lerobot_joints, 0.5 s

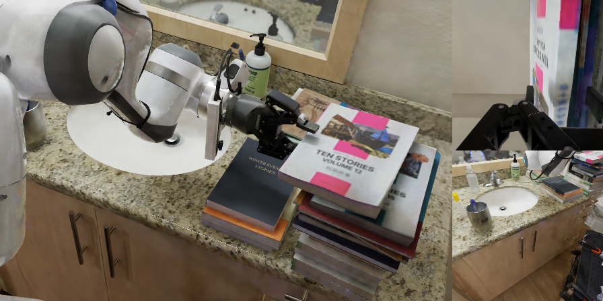R joints -11 30 -16 -109 -76 89 46, 476 382 217, 80 -60 -1, -1 0 -100, 60. Camera 210 -266 813, 13 72 -68, 99 -10 8
{"j1.pos": -11.0, "j2.pos": 29.5, "j3.pos": -15.8, "j4.pos": -109.1, "j5.pos": -75.8, "j6.pos": 88.6, "j7.pos": 45.7, "grip.pos": 68}

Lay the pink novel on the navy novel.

{"j1.pos": -10.8, "j2.pos": 28.2, "j3.pos": -16.4, "j4.pos": -110.4, "j5.pos": -77.2, "j6.pos": 89.3, "j7.pos": 45.5, "grip.pos": 68}
